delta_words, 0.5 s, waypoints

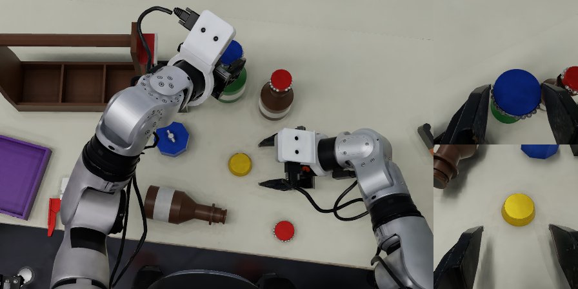R 76 937 211, -80 59 0, 2 3 100, 58. L 15 805 342, 49 62 62, 80 -3 -60, 43. Camera 967, 0 97 25, 100 0 0

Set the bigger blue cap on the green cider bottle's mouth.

R right 1 up 3 away 4 cw 1 open 1 L left 4 up 4 away 7 tipaway 2 ccw 1 tipleft 1 close 4
